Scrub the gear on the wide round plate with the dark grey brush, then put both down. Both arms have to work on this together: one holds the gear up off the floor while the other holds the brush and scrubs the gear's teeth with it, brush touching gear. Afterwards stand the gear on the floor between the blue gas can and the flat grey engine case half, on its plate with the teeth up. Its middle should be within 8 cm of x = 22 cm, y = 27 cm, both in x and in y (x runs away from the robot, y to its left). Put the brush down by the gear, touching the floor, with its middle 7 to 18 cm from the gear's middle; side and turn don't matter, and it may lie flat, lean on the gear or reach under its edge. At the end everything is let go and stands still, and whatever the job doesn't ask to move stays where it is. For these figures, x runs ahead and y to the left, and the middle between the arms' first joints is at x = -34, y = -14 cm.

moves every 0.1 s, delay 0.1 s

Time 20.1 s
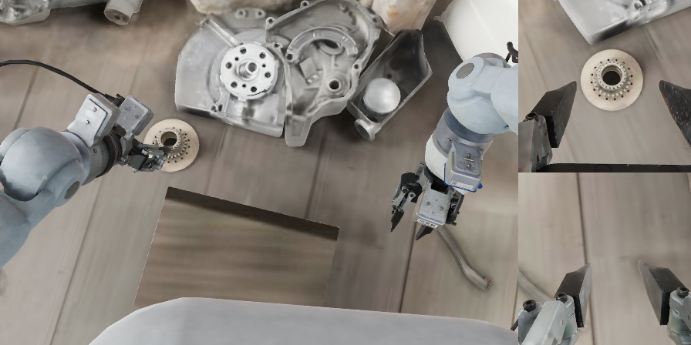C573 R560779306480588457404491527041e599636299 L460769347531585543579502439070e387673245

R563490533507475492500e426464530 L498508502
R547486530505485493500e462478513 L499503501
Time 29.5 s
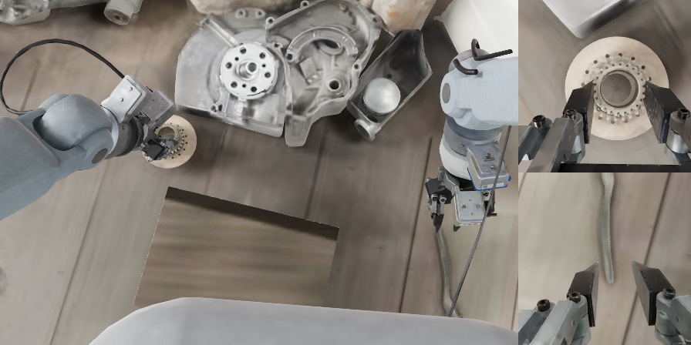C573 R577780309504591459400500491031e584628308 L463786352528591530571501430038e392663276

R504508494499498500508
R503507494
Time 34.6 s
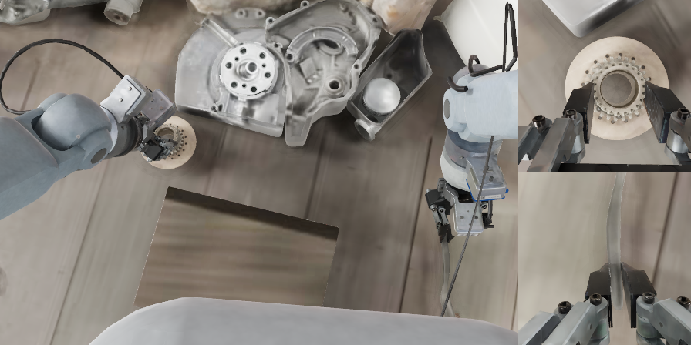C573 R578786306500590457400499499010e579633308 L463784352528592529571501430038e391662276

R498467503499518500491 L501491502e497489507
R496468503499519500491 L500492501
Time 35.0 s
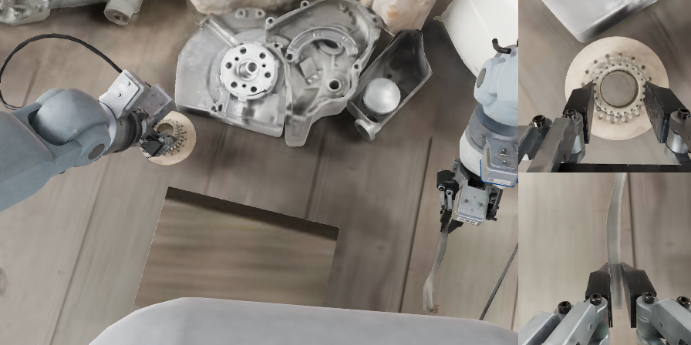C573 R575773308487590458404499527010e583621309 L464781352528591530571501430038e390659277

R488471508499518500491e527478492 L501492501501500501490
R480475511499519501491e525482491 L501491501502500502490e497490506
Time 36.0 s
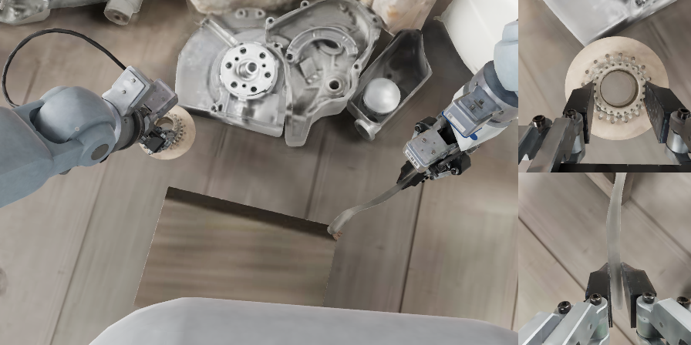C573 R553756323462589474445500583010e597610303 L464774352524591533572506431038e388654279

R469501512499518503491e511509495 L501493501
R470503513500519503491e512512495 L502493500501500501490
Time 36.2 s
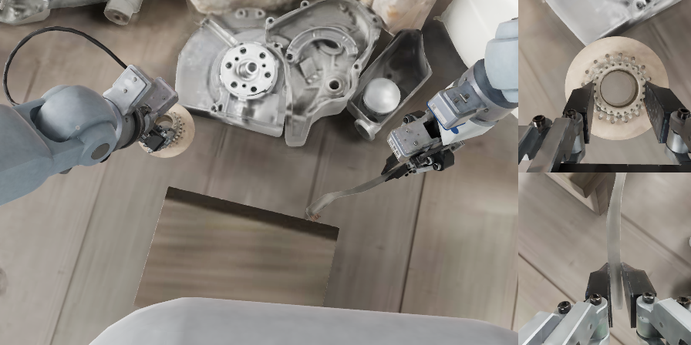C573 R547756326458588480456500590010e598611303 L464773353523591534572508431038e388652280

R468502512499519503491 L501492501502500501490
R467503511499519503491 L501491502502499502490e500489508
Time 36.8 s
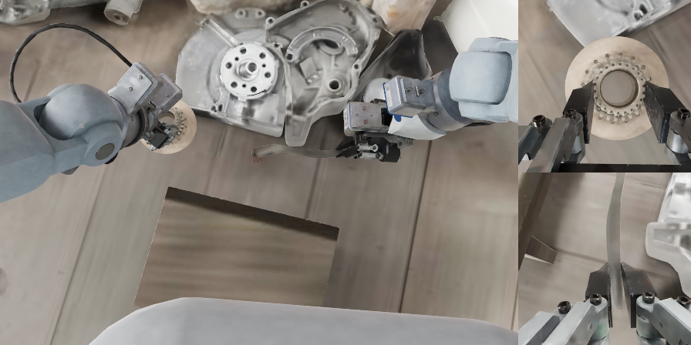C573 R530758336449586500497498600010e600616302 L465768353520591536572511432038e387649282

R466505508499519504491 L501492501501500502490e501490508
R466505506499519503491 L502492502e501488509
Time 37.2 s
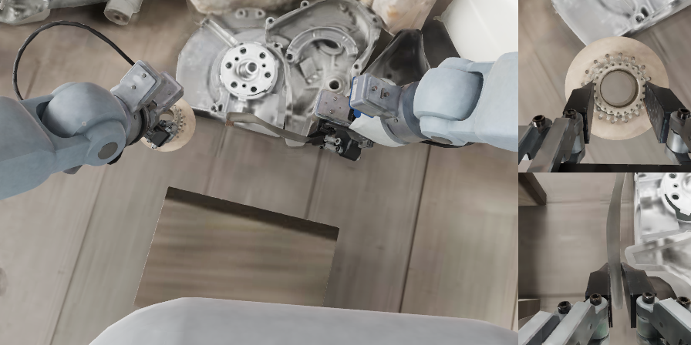C573 R518760342448584515525498597010e601623301 L465765353518591537573514432038e387646284

R465505504500519503491 L504493500501500501490
R476503499499510503491e500519497 L502495501e502491509
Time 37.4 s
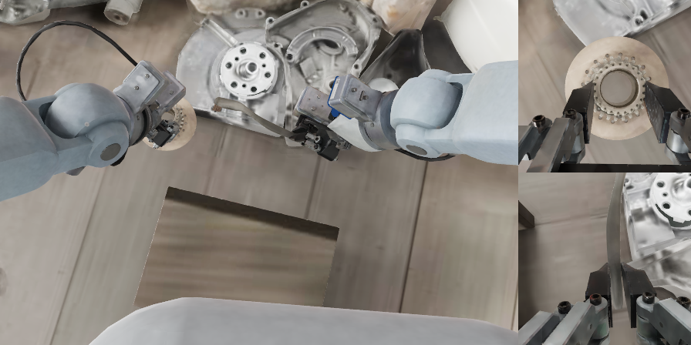C573 R512761345450584523539498592010e600627301 L466764353517591538572515433038e387645285

R479503497499508502491e500519496 L502495502501500501490e503488510
R481503503500512502491 L502495503
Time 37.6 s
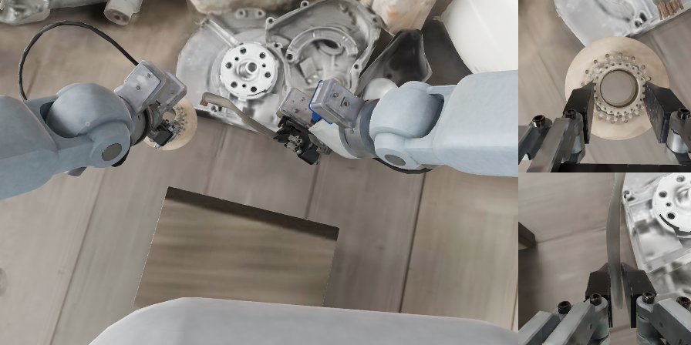C573 R507761345450583526545499589010e599630301 L466763353517591539573515433038e387644286

R477502500499512502491 L504495501
R484501496499506502491 L502497501501500501490
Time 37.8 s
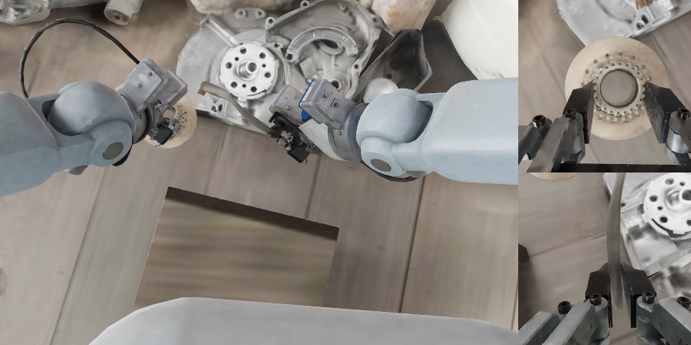C573 R504762346452582531553499585010e599633301 L466762354516591539573516433038e388642287

R487500497 L501499501e503492508
R490502499 L502499500e504490510
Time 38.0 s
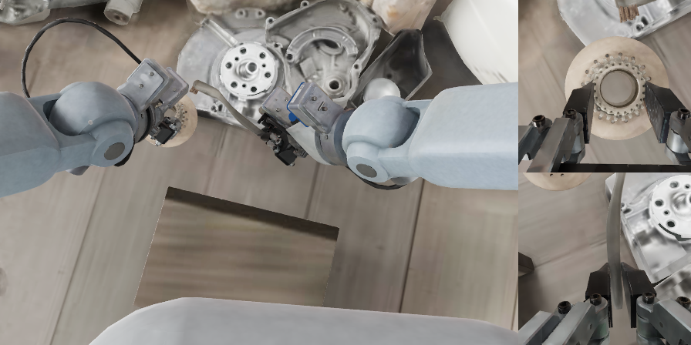C573 R501762346452582532556500583010e597635301 L466762354516591539573517433038e388642287

R488501499 L502498501
R491501501 L501498502
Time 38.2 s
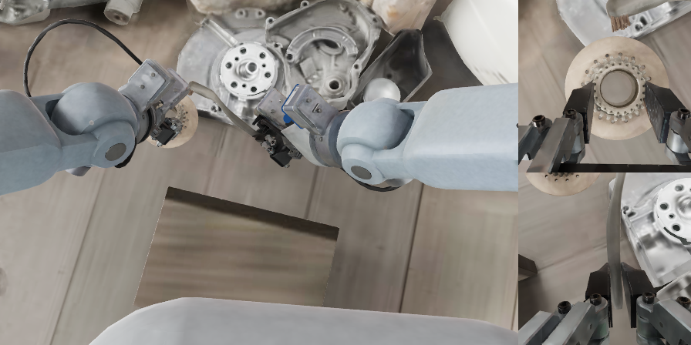C573 R499762345452582532556500583010e596636301 L466761353515591539573517433038e389640289

R492501501500501500491
R492502501 Le504492508
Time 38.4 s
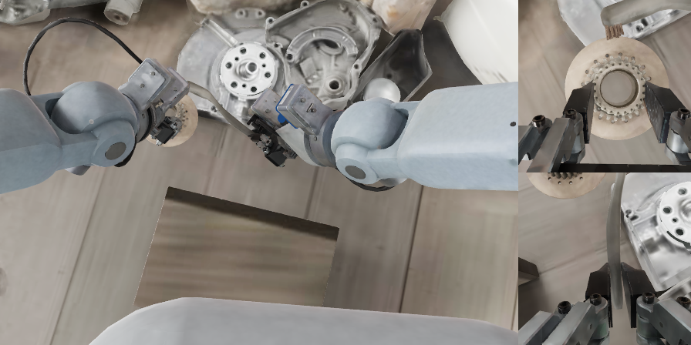C573 R498762345452582532556500583010e595636302 L466761354515591540573517433038e389640289

R492502501 L502499500e504491509
R494501501 L500498501
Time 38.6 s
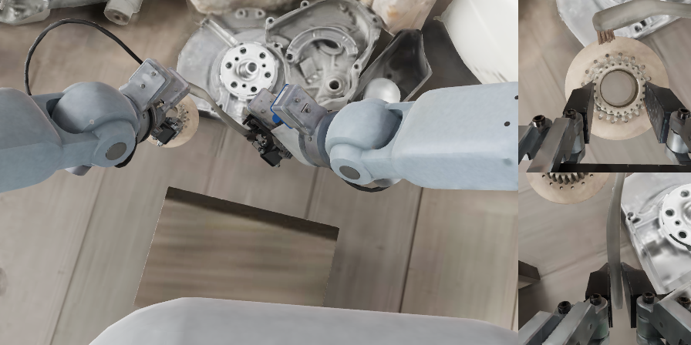C573 R496762345452582532556500583010e594637302 L467761353515591540573517433038e389639290

R497501501e502506498
Re503506497
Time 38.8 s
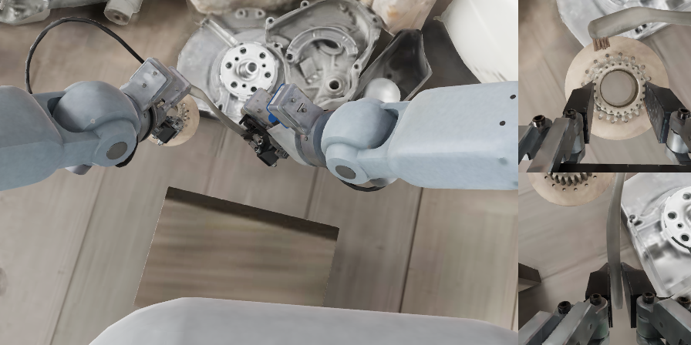C573 R495762346452582532556500583010e594638302 L467761354515590540572517433038e390638291

hold
R502501502
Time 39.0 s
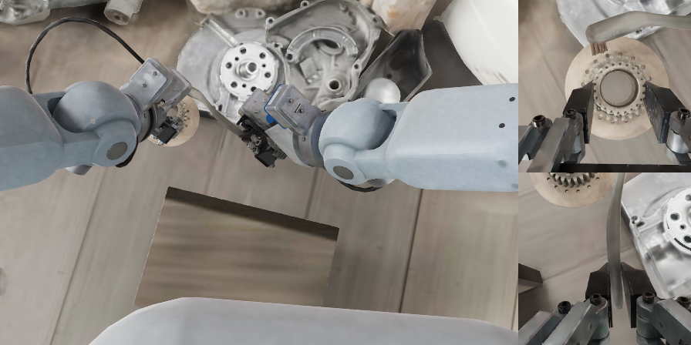C573 R494762345452582532556501583010e594639302 L467761354515590540572517433038e390638291

R502500501
R502501501
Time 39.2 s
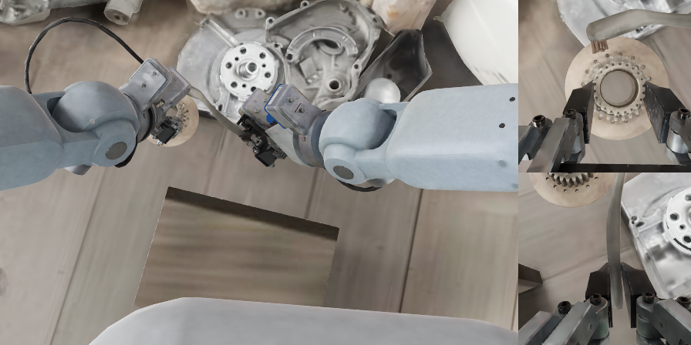C573 R495762346452582532556500583010e594639302 L467761354515591540572517433038e390638291

hold
hold
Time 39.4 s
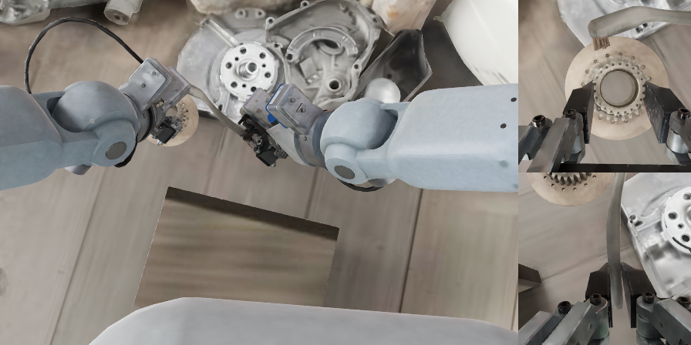C573 R495763346452582532556500583010e594639302 L467761354515590540572517433038e390637291

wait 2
R496499492
R493499483
R492499479
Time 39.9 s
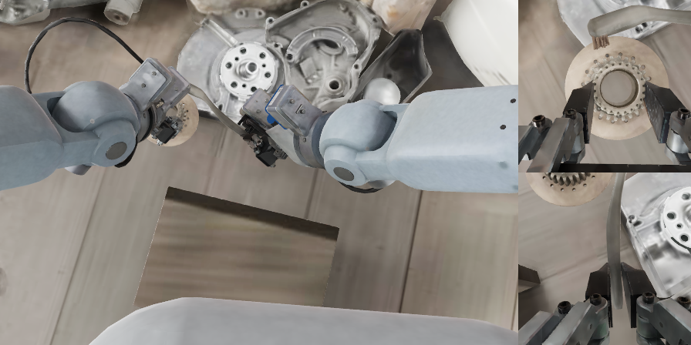C573 R494762345453582533557500582010e594639301 L467761354515590540572517433038e390637291

R494500482
R492499493
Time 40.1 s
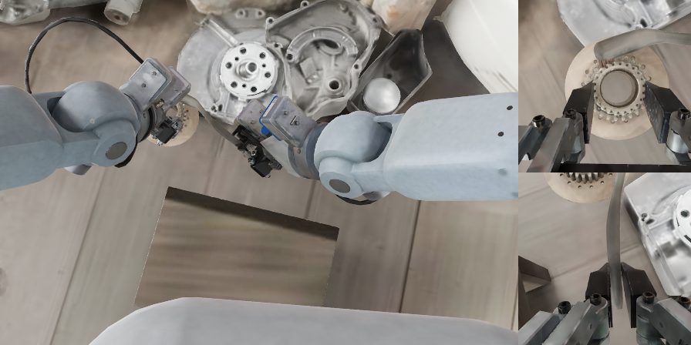C573 R493762341452582532556500583010e594640301 L467761354515590540572517433038e390637291

R487498499
R482497503e492508501
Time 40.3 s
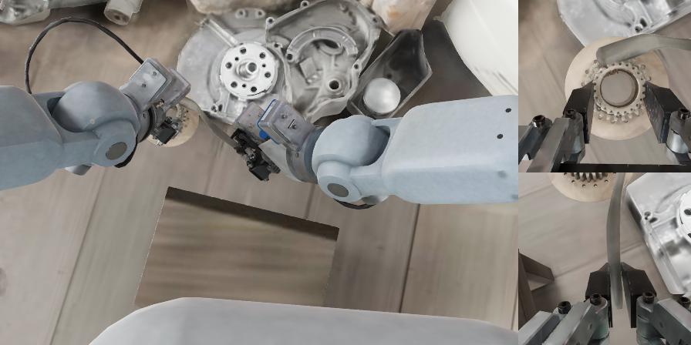C573 R492762341453582532557500582010e594640301 L467761354515591540572517433038e390637291

R481497505e492510500
R491499501
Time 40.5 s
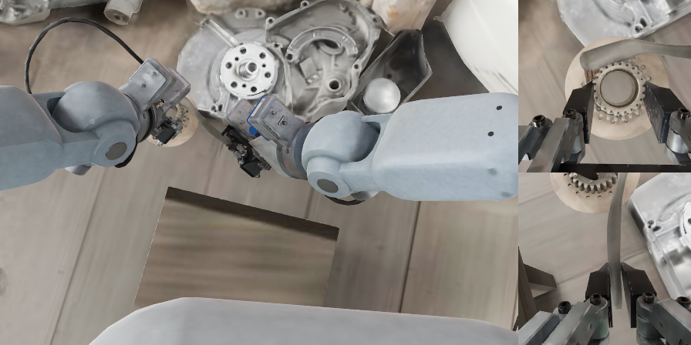C573 R489762342453582532556500583010e592641302 L467761354515591540572517433038e390637291

R501500497
R511502492
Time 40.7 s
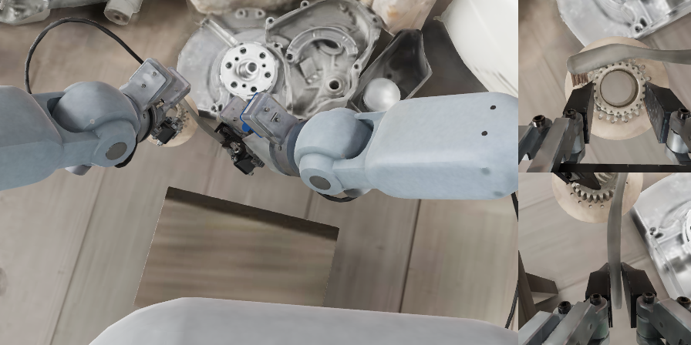C573 R487761342452582532556500583010e592642301 L467761354515591540572517433038e390637291

R515503489
R513504489
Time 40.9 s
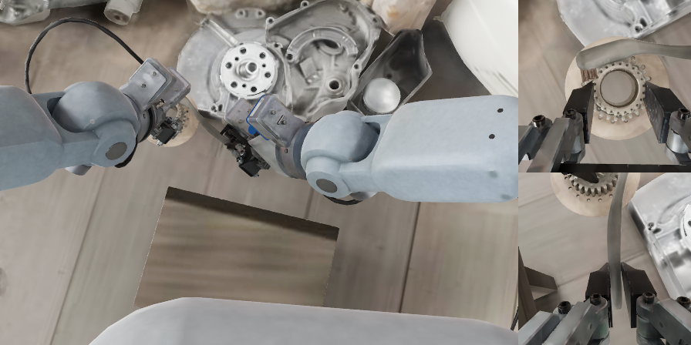C573 R490762341452582532557500582010e594642301 L467761354515591540572517433038e390637291

R509503491
R500500495
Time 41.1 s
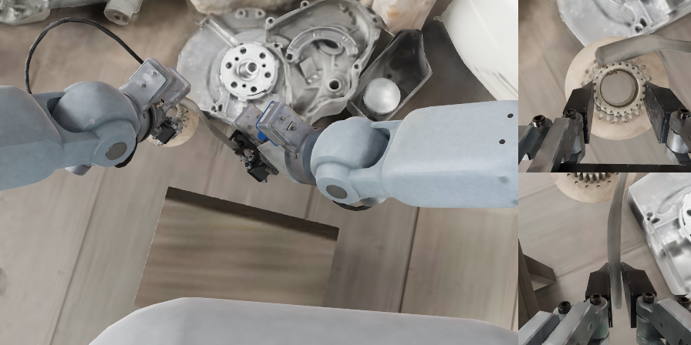C573 R492762340452582532557500582010e596642300 L467761354515591540572517433038e390637291

R494500498
R487498502e494506501
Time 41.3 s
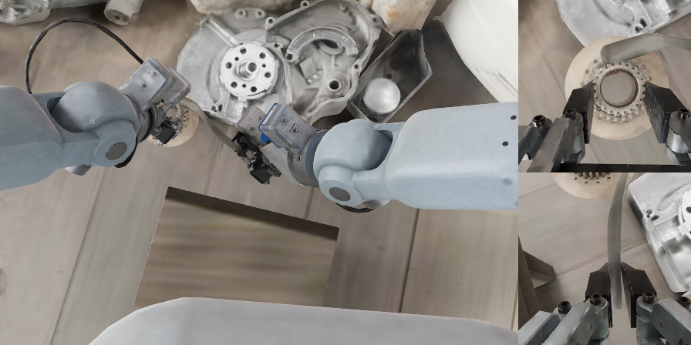C573 R493762339453582533557500582010e596642300 L467761354515591540572517433038e390637291

R482496505e491508501
R483496504
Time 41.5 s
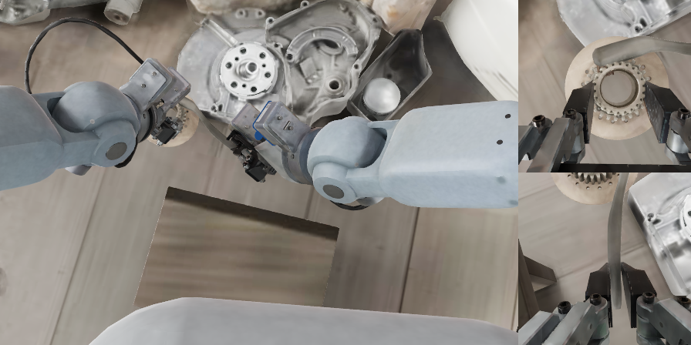C573 R490762340453582532557500582010e595643300 L467761354515591540572517433038e390637291

R487497503
R496500498
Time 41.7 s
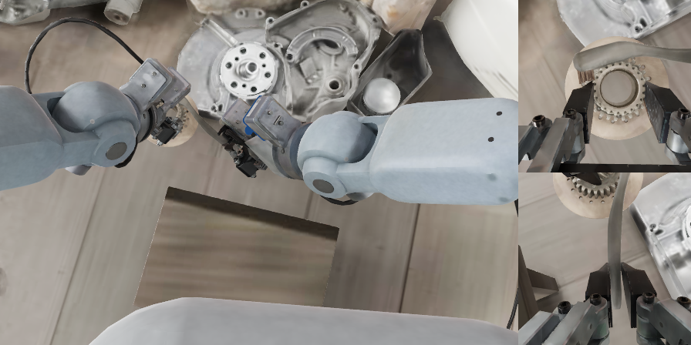C573 R488761342453582532557500583010e593644300 L467761354515591540572517433038e390637291

R502501495
R510503491
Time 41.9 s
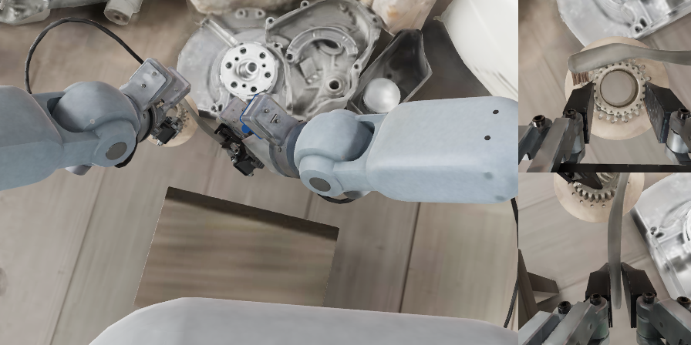C573 R487761342452582533557500582010e593644300 L467761354515591540572517433038e390637291

R515504488
R513505488
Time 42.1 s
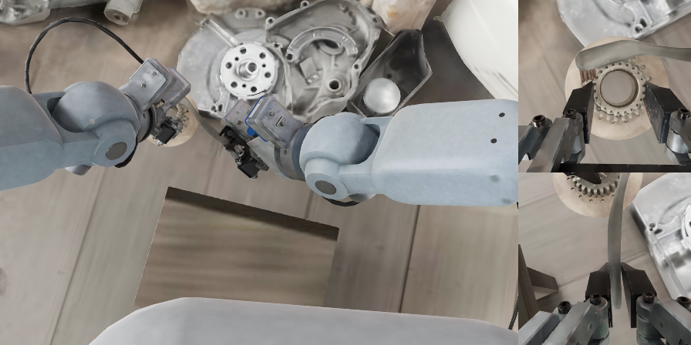C573 R489761341452582533557500582010e595644300 L467761354515591540572517433038e390637291

R509503490
R500501494
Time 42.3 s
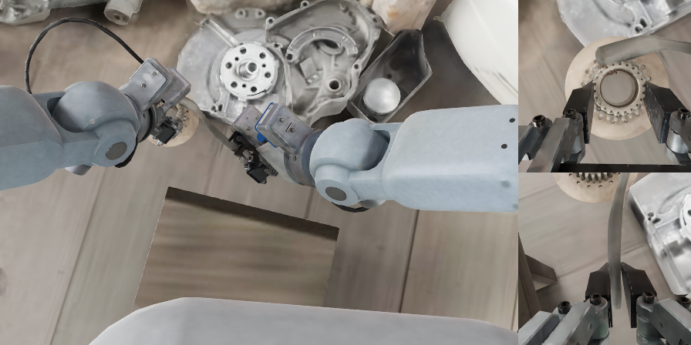C573 R492762339453582533557500582011e597643299 L467761354515591540572517433038e390637291

R494500497e499505498
R486498502e493507501
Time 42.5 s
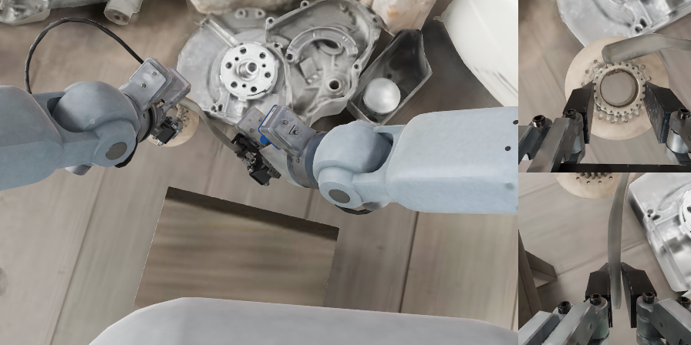C573 R493762339453582533557500582011e597644298 L467761354515591540572517433038e390637291

R481497504
R482496504
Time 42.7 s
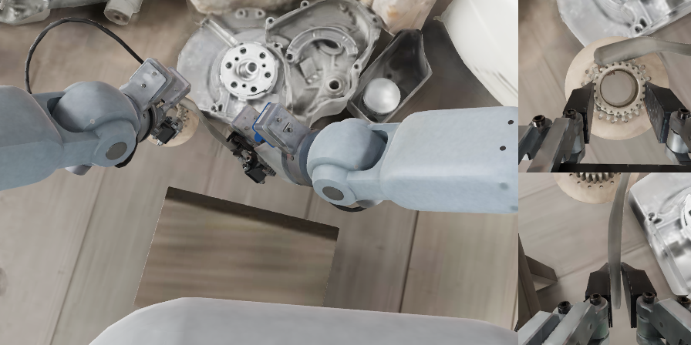C573 R490762340453582533557500582011e596645298 L467761354515591540572517433038e390637291

R487498502
R496500498
